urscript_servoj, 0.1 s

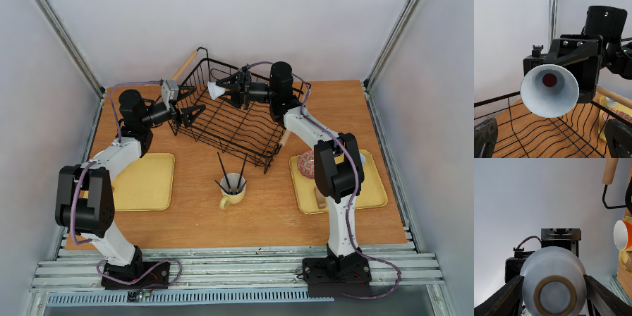R joints 21 123 98 28 -63 96, 473 34 298, 11 99 2, -7 3 -100, 44. L joints -8 100 65 37 57 -5, 444 102 293, 43 -90 2, -90 -43 5, 81. Camera -130 -22 951, 49 1 -87, -2 -100 -2
servoj([0.3638, 2.1433, 1.7095, 0.4800, -1.1047, 1.6795]) # right
rq_move(134) # right
servoj([-0.1327, 1.7429, 1.1290, 0.6521, 0.9916, -0.0804]) # left
rq_move(32) # left

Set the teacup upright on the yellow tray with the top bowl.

servoj([0.3646, 2.1505, 1.7086, 0.4657, -1.0992, 1.6701]) # right
rq_move(171) # right
servoj([-0.1328, 1.7433, 1.1374, 0.6523, 0.9905, -0.0782]) # left
rq_move(28) # left
